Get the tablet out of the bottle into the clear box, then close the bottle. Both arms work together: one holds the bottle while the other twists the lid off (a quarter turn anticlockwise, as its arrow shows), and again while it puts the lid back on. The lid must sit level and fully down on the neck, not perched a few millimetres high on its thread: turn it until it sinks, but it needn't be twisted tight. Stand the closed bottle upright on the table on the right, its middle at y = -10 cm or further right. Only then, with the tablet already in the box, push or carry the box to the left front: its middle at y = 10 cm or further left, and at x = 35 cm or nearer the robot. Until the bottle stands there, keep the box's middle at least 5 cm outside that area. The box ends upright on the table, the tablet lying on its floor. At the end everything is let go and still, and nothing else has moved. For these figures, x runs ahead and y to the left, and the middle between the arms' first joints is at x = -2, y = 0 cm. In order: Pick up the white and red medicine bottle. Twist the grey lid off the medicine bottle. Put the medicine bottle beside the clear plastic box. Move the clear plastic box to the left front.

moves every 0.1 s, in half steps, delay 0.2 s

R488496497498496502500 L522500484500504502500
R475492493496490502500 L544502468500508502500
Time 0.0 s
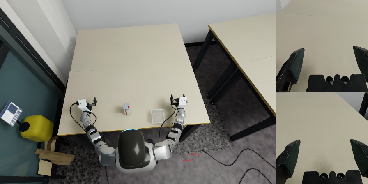C561 R570754388501507600600503499082e549741301 L401752382497515599599486506082e429737299

R463488492494486503500 L564492460504510502500
R459484492493486507500 L570480463506512501500
R459484492493486507500 L571480459506512503500
R459484490493484507500 L569484457504512502500
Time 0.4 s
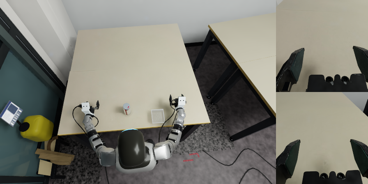C561 R565753387494511599600503505082e550742299 L410755375501516599599488500082e431745290

R459486490493484507500 L571490455504512502500
R461486490491486507500 L571492453504512500500
R473490493493490505500 L548492469502508500500
R475490491493490505500 L548494469502508500500
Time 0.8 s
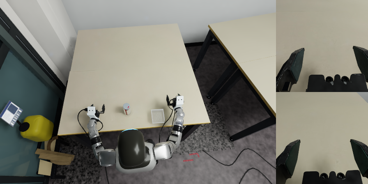C561 R558750385485514598599507514082e551743297 L422754367508515599599490493082e434751281

R471490489493488505500 L554500461500508500500
R465486486493486505500 L566504451500510502500
R475490491495490506500 L546498467502508500500
R475490491495490506500 L546498467502508502500
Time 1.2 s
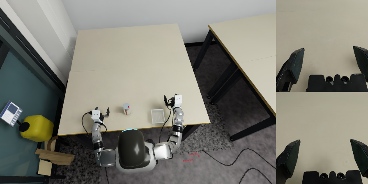C561 R552748384478517596597509521082e551743296 L432754360513515598599492488082e437753273

R471490489493488505500 L552504461500508502500
R463486488493486505500 L566506451500510502500
R475492491493490505500 L546502467500506502500
R473492491493490505500 L549502471500508504500
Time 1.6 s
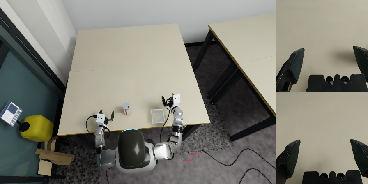C561 R547746382471520594596512527082e552743296 L441753354519514597598492482082e440755266

R469486489493488505500 L559506470500510504500
R463482488493486505500 L568512465498510504500
R463482488491486505500 L570510485500510504500
R465486490493486505500 L566510501500510502500
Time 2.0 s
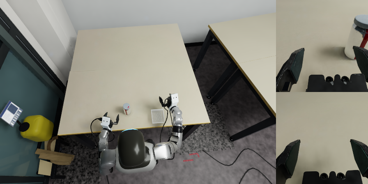C561 R541744381464523591593515533082e552742296 L451754349524514596597495476082e443755262

R471488491493488505500 L557514508500510502500
R477490492495490506500 L548518507498508502500
R485492494495494506500 L530516503
R488492495498494504500 L524514502
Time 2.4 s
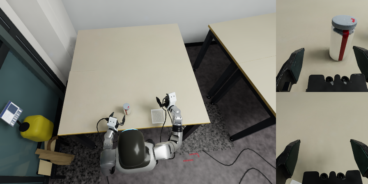C561 R536742379457525587590518539082e553741297 L461754350530513594595497470082e445756262

R490492495498496504500 L522512504498502500500
R490494495 L521512506
R490494497498496504500 L520512504496502500500
R492494499 L518512504496502500500
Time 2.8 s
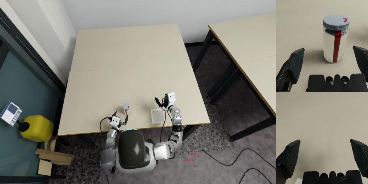C561 R534742378455526585589519542082e553741298 L465755351532513594595498468082e446756264

R492494497498496504500 L518512504
R494496497 L518514504496502500500
R494496497498496504500 L514512501
R496494500 L508510499
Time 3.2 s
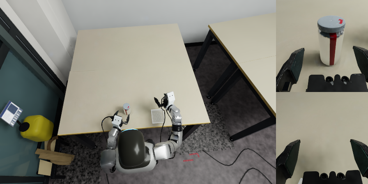C561 R532741378453527584588520543082e553740299 L468756352533513593594499466082e447756265

R498496500 L504508498
L502508498
L502508498
L502506498
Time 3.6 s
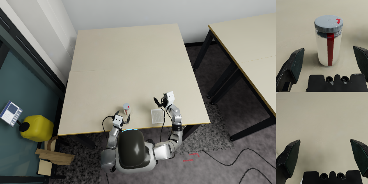C561 R531741378452527583587520544082e553740299 L469756353534514593594499466082e447756266

L502504498
L500504498
hold
hold
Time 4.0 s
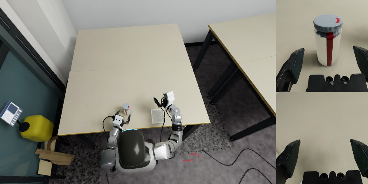C561 R531741378451527583587521544082e553740299 L469757353534514593594498466082e448756266

hold
hold
L505508513
L511516527
L516524542
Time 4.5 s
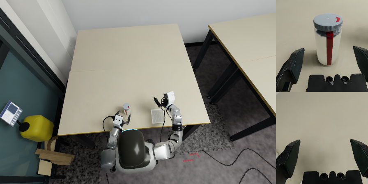C561 R532741378451526583587521544082e553740299 L469757353534515593594498466082e448757267

L519530548
L518528544
L514524540
L511516529
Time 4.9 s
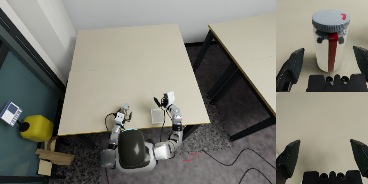C561 R532741378451526583587521544082e553740299 L472762361533515593594498467082e450757273

L509510525
L506500515502502502460
L503494508502502502460
L504492504504502500460
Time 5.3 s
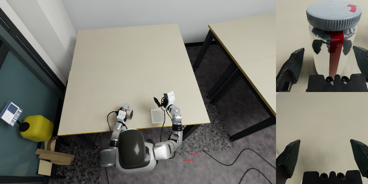C561 R532741378451526583587521544082e553740299 L473766365533516593594498467067e451757277

L502492504504500500460
L502492504504500500460
L502492504502500500460
L503476506507502509490
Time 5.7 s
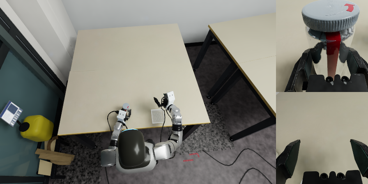C561 R532741378451526583587521544082e553740299 L473766365533516593594498467052e451757278

L503462508510502515490
L505448513516502524490
L504442517519502530490
L506452521522502537490
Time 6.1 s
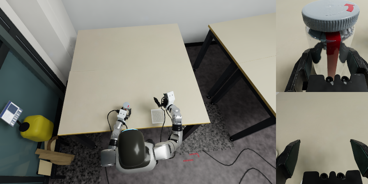C561 R532741378451526583587521544082e553740299 L474761366533514593594507466052e450756280

L506464523524502539490
L505476527524502539490
L505482529524502539490
R498500498 L505482529524502539490
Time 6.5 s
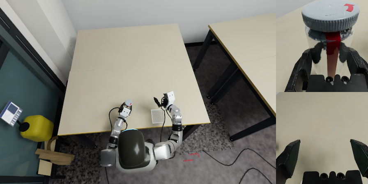C561 R532741378451526583587521544082e553740299 L475754370533509594588533466052e448755284

L505482527524502539490
R483498494498494502500 L505482529524502539490
R469498491494488503500 L503482528524502541490
R443494484489480507500 L503480528524502541490
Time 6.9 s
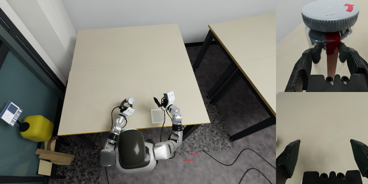C561 R531740378451527583587522545082e553740300 L477751375534503594577557471052e446752290

R424494478485472506500 L501480528524502539490
R414494473485468508500 L501480530524502539490
R416498473483468508500 L501482528524500537490
R438500479487476507500 L498486520518500524490
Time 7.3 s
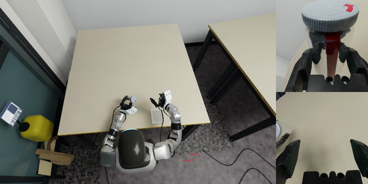C561 R521738375439529574579528554082e552739302 L478748380536499593560577478052e444749295

R448500482489480505500 L496488518514500520490
R452504483489482505500 L496484518514500518490
R451500485489482505500 L496482518514500520490
R459502486491484505500 L494484515512498515490
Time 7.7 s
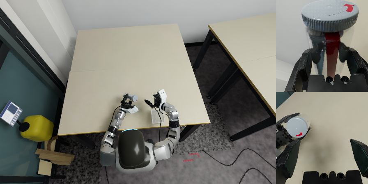C561 R511737372429531563571534562082e550737306 L479747383538496592547587485052e444747299

R471504489494488503500 L493486513509498511490
R475502491494490503500 L493486511507498507490
R477500494496492504500 L495486512507498507490
R475500493496492504500 L493484511509498507490
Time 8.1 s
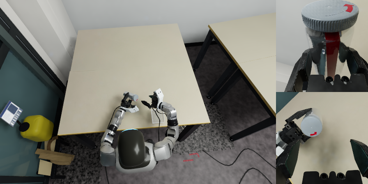C561 R506737370425532557566537566082e548737308 L480746384539495592539591488052e444745301

R477502492496492502500 L493484511509498507490
R477500492496492502500 L493484511508498505490
R479500494496492502500 L491484511508498505490
R482502496496494502500 L491486509506498503490
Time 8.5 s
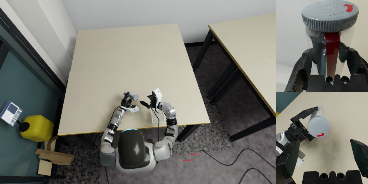C561 R503736369422532554563539567082e547736309 L480746385540494592535593491052e444744302

R488502497 L491486507
R492502497 L491486507
R492500497 L491484507
R492500497 L491484507
